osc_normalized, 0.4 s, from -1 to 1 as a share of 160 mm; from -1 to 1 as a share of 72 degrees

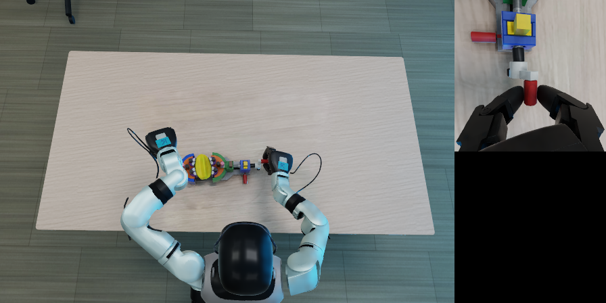R 378 -93 67, 23 34 -91, 96 6 27, 15, tips -10 72 124, -9 94 123, -47 42 56. L 353 237 257, 1 1 -100, 98 19 1, 21, tips 10 66 126, 11 95 129, 46 40 54. Camera 59 57 1200, 30 0 -95, 3 -100 1

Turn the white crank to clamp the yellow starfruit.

[0.026, 0.004, -0.015, 0.000, 0.000, 0.000, 1.00, 0.000, 0.000, 0.000, 0.000, 0.000, 0.000, 0.000, 0.000, 0.000, 0.000, 0.000, 0.000, 0.000, 0.000, 0.000, 0.61, 0.000, 0.000, 0.000, 0.000, 0.000, 0.000, 0.000, 0.000, 0.000]
